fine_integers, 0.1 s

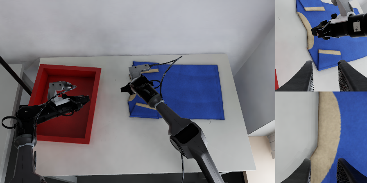R 481 26 43, 34 12 -93, 23 -97 -4, 28. L 350 216 230, 53 -66 -53, -31 -74 60, 28. Camera 12 17 1035, 42 0 -91, 0 -100 0
48064,2620,4256,-29924,-3349,-5411,2808,35031,21569,22952,22550,-1100,8317,2750

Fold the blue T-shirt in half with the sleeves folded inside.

49073,2778,5338,-29831,-3655,-6402,2836,35025,21563,22971,22550,-1089,8313,2776
